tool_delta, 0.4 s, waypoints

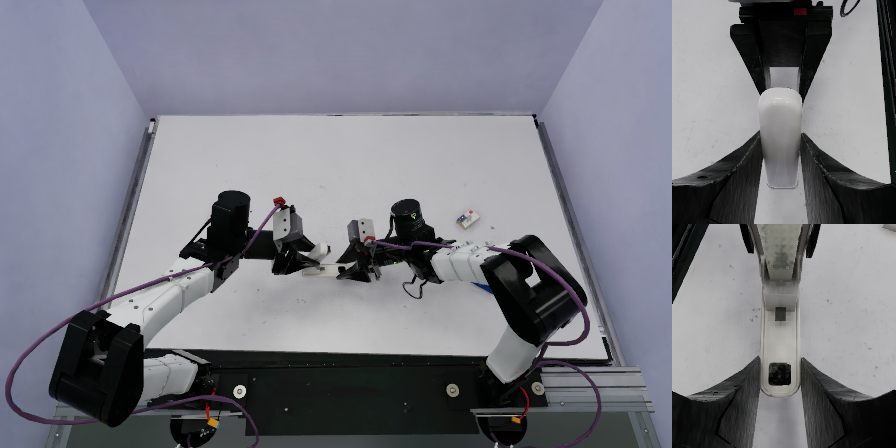R 0 869 400, -96 26 -10, -10 0 100, 32. L -53 791 395, 96 27 9, 10 0 -100, 28. Camera 951, -1 86 51, 100 1 0

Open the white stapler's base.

R469498534501505501497 L494501497500498497472
